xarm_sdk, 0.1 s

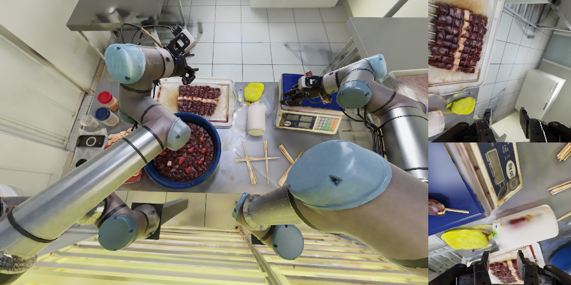R 595 -362 188, 17 57 -80, -91 40 10, 44. L 622 56 368, 69 -34 -64, 73 26 64, 44. Camera 166 -49 812, 30 3 -95, 4 -100 -2
right.set_servo_cartesian([595.3, -362.2, 188.5, 173.0, 35.8, -118.0])
right.set_gripper_position(425)
left.set_servo_cartesian([621.6, 55.8, 367.8, 135.4, 25.2, 86.9])
left.set_gripper_position(430)

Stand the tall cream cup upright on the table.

right.set_servo_cartesian([636.9, -344.3, 171.5, 151.8, 22.6, -138.0])
right.set_gripper_position(426)
left.set_servo_cartesian([621.5, 55.9, 367.9, 135.3, 25.2, 87.0])
left.set_gripper_position(422)
